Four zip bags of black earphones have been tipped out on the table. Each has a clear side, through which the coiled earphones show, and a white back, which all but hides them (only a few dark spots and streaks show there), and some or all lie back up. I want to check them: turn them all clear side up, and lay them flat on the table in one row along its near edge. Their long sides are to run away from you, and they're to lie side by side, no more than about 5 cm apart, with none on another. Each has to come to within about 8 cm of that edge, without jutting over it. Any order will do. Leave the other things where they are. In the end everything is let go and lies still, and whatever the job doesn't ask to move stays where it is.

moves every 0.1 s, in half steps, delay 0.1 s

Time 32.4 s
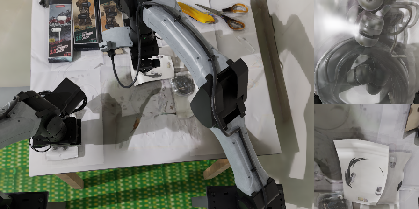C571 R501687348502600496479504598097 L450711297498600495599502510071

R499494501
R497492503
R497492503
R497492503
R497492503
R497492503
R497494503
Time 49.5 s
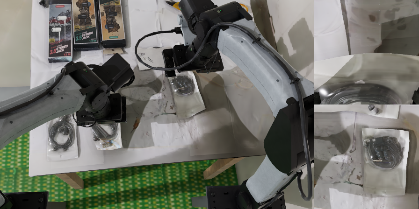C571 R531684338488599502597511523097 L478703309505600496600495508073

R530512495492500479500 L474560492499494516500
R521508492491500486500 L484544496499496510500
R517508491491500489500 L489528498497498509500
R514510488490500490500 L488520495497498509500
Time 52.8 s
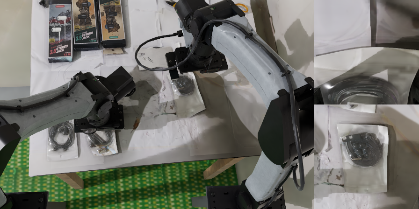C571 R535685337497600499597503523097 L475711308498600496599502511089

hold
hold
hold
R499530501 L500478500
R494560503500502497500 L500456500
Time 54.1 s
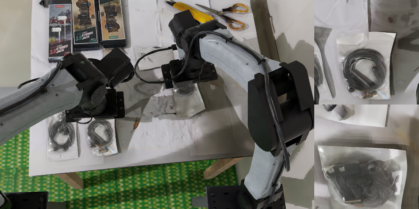C571 R534707339498600498597503523097 L473689311499600500599500510089

R500522494 L447438525516508504500
R500518494 L454446523516510504500
R501516490 L468458517513508501500
R502514489 L472466515511508500500
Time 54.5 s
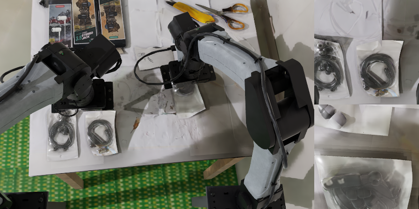C571 R534709339497600499597503523097 L467682315498600506600502508089

R504512487 L475470515510506498500
R502510489 L474472516510506498500
R504510487 L477472516510506498500
R504510487 L478472515510506498500
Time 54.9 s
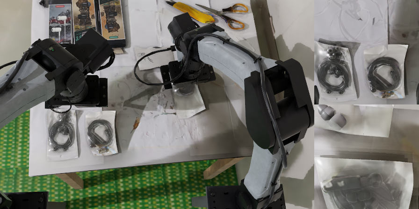C571 R534709339497600499597503523097 L464681317497600508600502507089

R502508489 L479472513510504498500
R501504493 L481472515511504497500
L482472513511504497500
R501502499501502499495 L488474510510504498500
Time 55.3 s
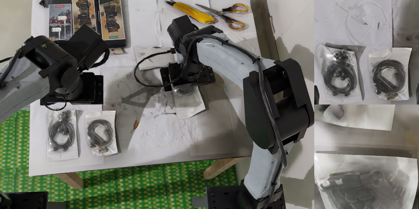C571 R534710338498600498597503523097 L462680318497600509600502506089

R500500500501500499495 L492478509508504497500
R501500501501500499493 L495480506507502498500
R500498503503500500493 L495480506507502498500
R502498504503500500493 L495480506507502496500
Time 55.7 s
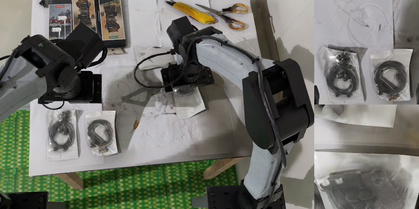C571 R534711338498600498597503522088 L462679318497599510600502505089

R503498503501500499493 L495482506506502497500
R501496501501500499493 L496484504506502497500
R501496501500500500493 L497488503
R501496501500500500493 L499494501
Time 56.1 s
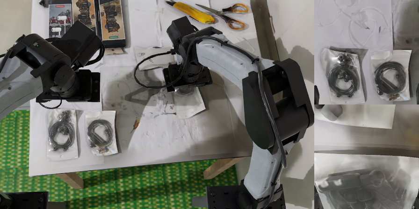C571 R534711338499600498597502522078 L461677319498599512600501504089

R499496501500500500493
R500496500500500500493
R500496500500500500493
R500496500500500500493
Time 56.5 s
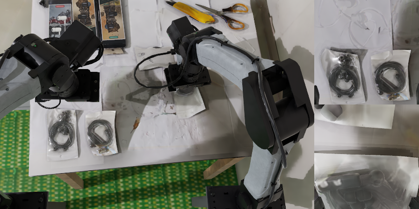C571 R533711338498600498597502523069 L461677319499599513600501504089

R501498501500500500493
R501498501500500500495
R501498501500500500495
R501498501500500500506
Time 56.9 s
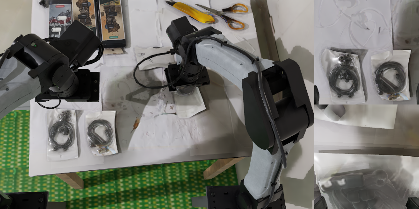C571 R533711338498600498597502523068 L461677319499599513600501504089

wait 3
R498472496
R497448492
R488422451501508501500
R479402414504516504500
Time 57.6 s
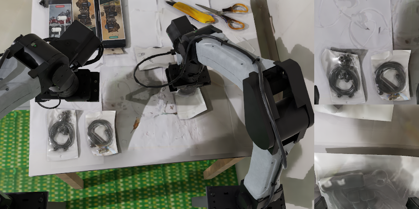C571 R534707336500600496598501522068 L461677319499599513600501504089

R470444385504520504500
R473504371500522503500
R485556404494520500500
R490572449497516500500
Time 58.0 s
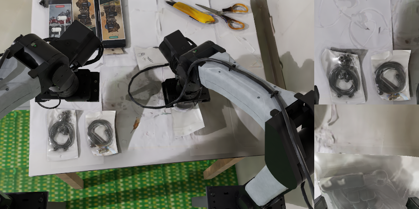C571 R531702316501600496599500517068 L461677319499599513600501504089

R484552493504512507500
R482542508506508508500
R486532506504506507500
R490524502503504506500
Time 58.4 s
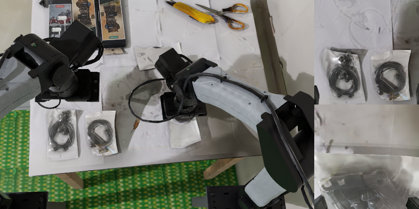C571 R530707315499600498599501512068 L461677319499599513600501504089

R493518499
R494514497
R494512497
R496512496
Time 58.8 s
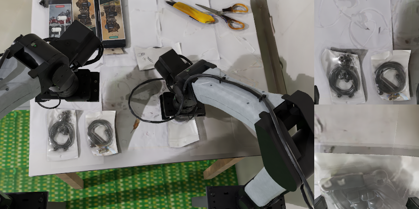C571 R529708316498600499599502511068 L461677319499599513600501504089

R496512496
R497508494
R496506496
R497502497
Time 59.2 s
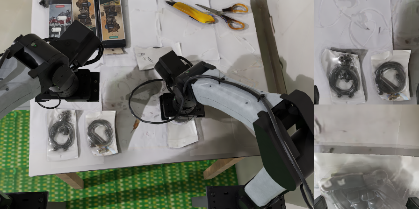C571 R529709315497600499599503511068 L461677319499599513600501504089

hold
hold
R501500499499500499522
R501500499499500499522
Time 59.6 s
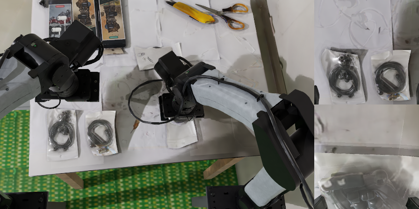C571 R529709315497600499599503511076 L461677319499599513600501504089

R501500499499500499513
hold
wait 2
R500476500
R499454501
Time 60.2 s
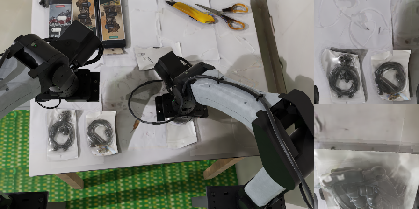C571 R529710315498600498599502511089 L461677319499599513600501504089

R493412516
R488378530
R485376546504478504508
R488390551503456503507
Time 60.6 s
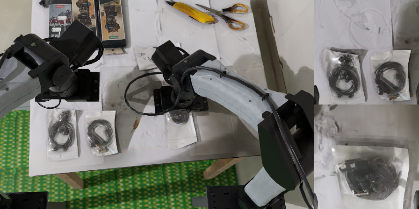C571 R525697320497600499599503512092 L461677319499599513600501504089

R496424548499438499500
R500454547494428495500
R501478542493422493500
R499484542494418495500
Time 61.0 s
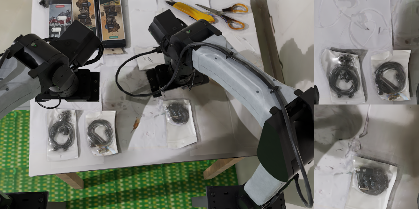C571 R522687329497600499591503540096 L461677319499599513600501504089

R496482545497416497500
R493482551499416499500
R493486551500416500500
R495490550500416497500
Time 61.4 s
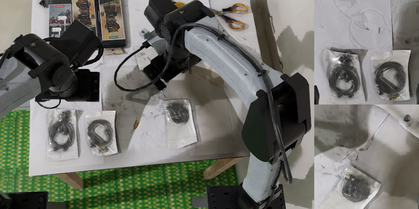C571 R520685337498600497570503571096 L461677319499599513600501504089

R495492550500416497500
R495494553500416497500
R495496555499416499500
R498498555499416499500
